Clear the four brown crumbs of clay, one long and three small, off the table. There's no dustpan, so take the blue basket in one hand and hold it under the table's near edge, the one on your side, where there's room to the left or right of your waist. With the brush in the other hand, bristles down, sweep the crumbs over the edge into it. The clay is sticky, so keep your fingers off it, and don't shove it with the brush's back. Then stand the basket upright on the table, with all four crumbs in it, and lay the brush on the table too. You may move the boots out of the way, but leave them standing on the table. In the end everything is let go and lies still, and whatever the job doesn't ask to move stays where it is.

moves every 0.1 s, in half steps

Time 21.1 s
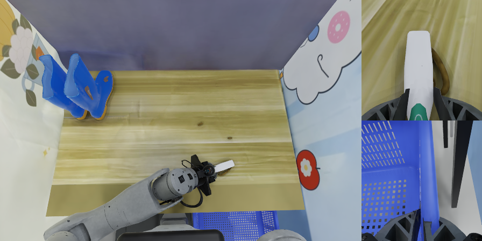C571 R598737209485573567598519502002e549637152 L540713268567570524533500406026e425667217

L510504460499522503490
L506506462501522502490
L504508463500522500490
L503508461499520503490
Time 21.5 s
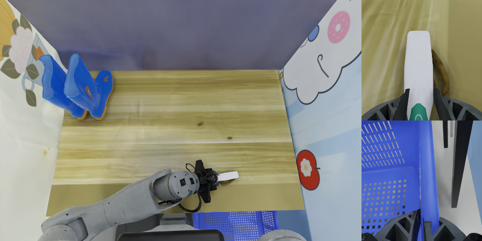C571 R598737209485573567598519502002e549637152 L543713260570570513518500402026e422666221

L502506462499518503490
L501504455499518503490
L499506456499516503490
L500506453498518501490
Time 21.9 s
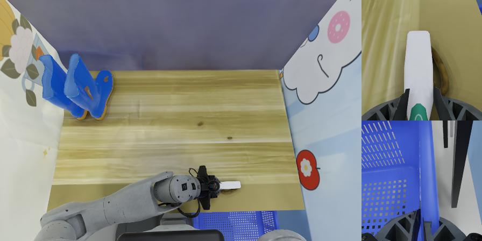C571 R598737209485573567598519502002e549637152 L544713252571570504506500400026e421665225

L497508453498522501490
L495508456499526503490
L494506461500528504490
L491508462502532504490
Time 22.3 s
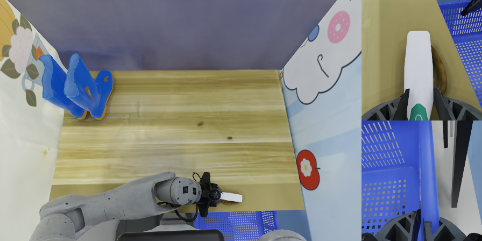C571 R598737209485573567598519502002e549637152 L544713243571570490486500401026e420663231

L489506463501534502490
L485506465499532503490
L484506466501528502490
L480502458501516502490
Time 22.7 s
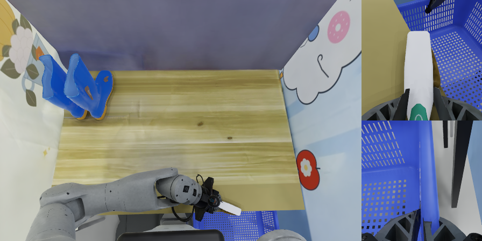C571 R598737209485573567598519502002e549637152 L542713235567570476465501406026e420660237

L477504451
L484486466
L492466484
L500448513
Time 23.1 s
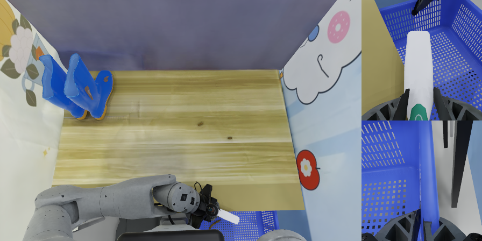C571 R598737209485573567598519502002e549637152 L540709229566571474464500407026e418659236

L500440533
L500462527
L503490510
L499506498
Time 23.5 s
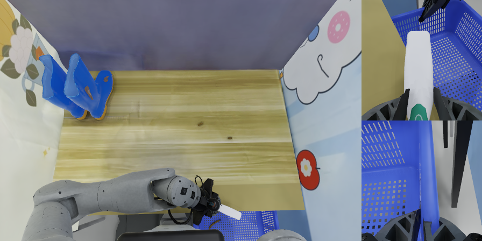C571 R598737209485573567598519502002e549637152 L540703234566571475464500407026e418658239

L499508498
L500500500
L500500500
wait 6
L485498547500476500490
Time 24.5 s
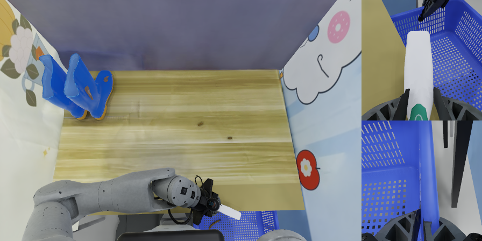C571 R598737209485573567598519502002e549637152 L540703235567571477467500406026e417658238

L468498595500452500490
L455502610500442500490
L457502605498442501490
L458502602498444501490
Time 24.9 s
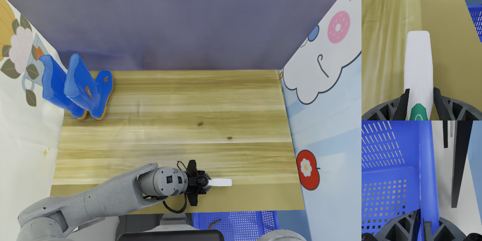C571 R598737209485573567598519502002e549637152 L532703259570571506507501400026e412659227

L459500604497444499490
L459500604497444499490
L461500605497444499490
L461500605497444499490
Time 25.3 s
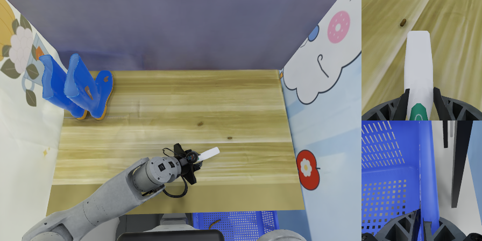C571 R598737209485573567598519502002e549637152 L523703282562571534547501412026e417664216

L461500605499442498490
L464498606499442498490
L465500603496444497490
L468500600498446496490
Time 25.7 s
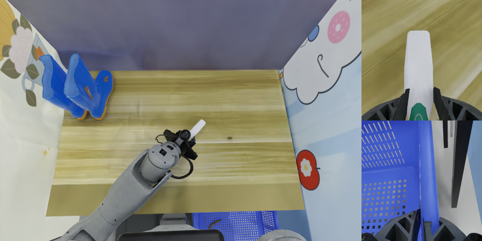C571 R598737209485573567598519502002e549637152 L514703305543571556579501439026e433670210

L468504595499450498490
L484526559499468498490e551506509
L495544527499486498490e511502510
L496534506
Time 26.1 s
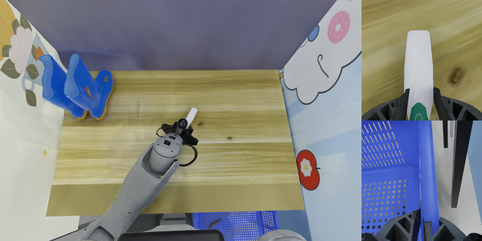C571 R598737209485573567598519502002e549637152 L511708316532571563590499456026e443671211

L498510501
hold
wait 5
L503498501e494500505
L512490506504506498490e481498520
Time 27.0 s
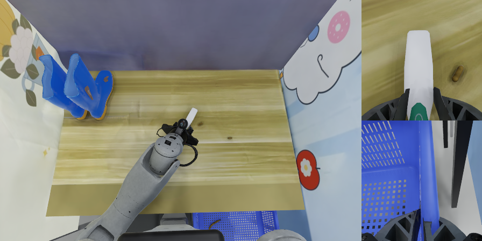C571 R598737209485573567598519502002e549637152 L511708316532570563589499455026e442671212

L519484511505510497490e464494537
L517486512505510497490e450490553
L510490513504510500490e441482562
L496500511502510504490e436476566
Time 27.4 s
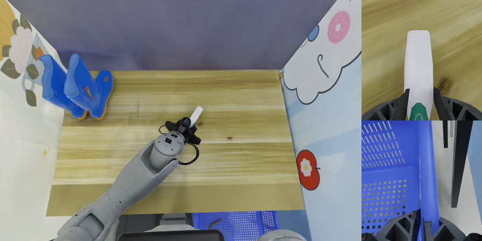C571 R598737209485573567598519502002e549637152 L515706317539568562586498449026e432669222

L483508510500506504490e438472561
L469514510499502507490e444470551
L469516508496500506490e457472540
L476510509e473482526
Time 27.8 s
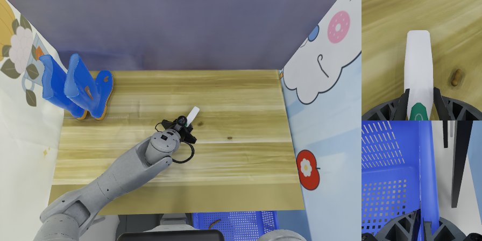C571 R598737209485573567598519502002e549637152 L511709318538571560585499447026e423664231

L487504506e487492510
L495502503
hold
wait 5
L499510498
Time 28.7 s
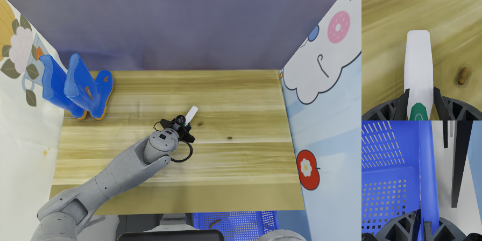C571 R598737209485573567598519502002e549637152 L510709319538571560585499447026e421663232

L501522497501500502490
L504522494
L507514492
L512506492
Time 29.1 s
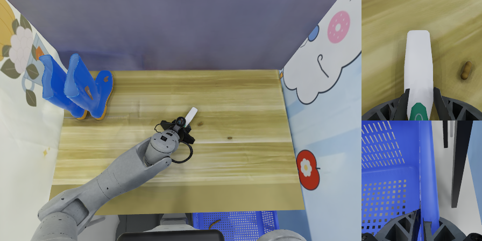C571 R598737209485573567598519502002e549637152 L510712319537571560585501448026e422663232

L515506490e503498507
L519506489e506500508
L520506486
L524506482
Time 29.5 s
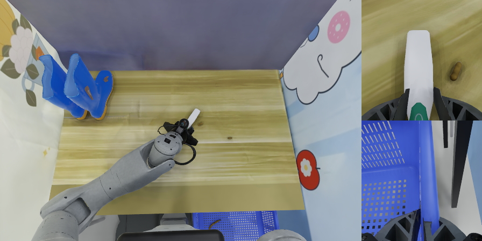C571 R598737209485573567598519502002e549637152 L513713317537570561585501448026e423663233

L529506477
L533506476
L536506474
L537506471
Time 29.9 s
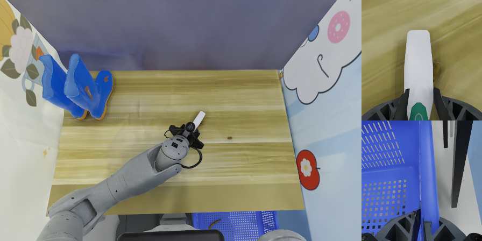C571 R598737209485573567598519502002e549637152 L519713314537570561585501448026e427665232

L537508471
L537506471e523506502
L537504471e524504504
L541502469
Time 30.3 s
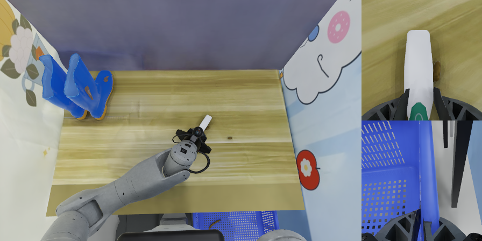C571 R598737209485573567598519502002e549637152 L526713309537570561585501448026e432666232

L540502472
L540502472
L540504472
L542504471
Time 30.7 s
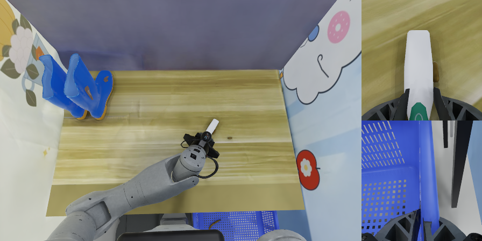C571 R598737209485573567598519502002e549637152 L534713305537570561585501448026e437668231

L541504469
L541502469
L539502470498504501490e521500508
L541504469498508501490e519498511
